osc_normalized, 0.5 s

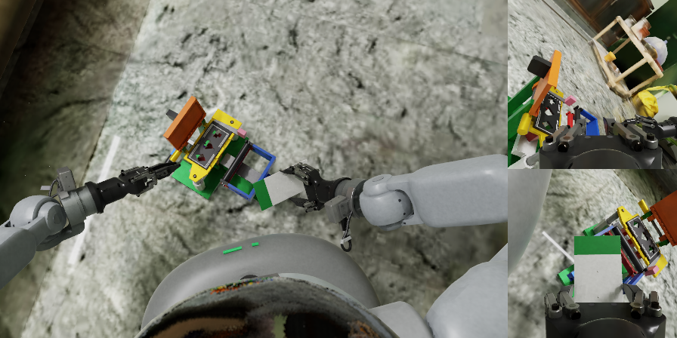R 320 -129 189, 38 51 -77, 85 14 51, 73. L 398 122 272, 28 -90 -32, -49 -42 76, 24. Camera 115 -5 1261, 24 -5 -97, -20 -98 0

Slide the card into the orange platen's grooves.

[0.235, 0.282, 0.120, 0.003, -0.217, 0.159, -0.29, -0.038, -0.114, -0.106, 0.172, -0.199, -0.182, 0.52]
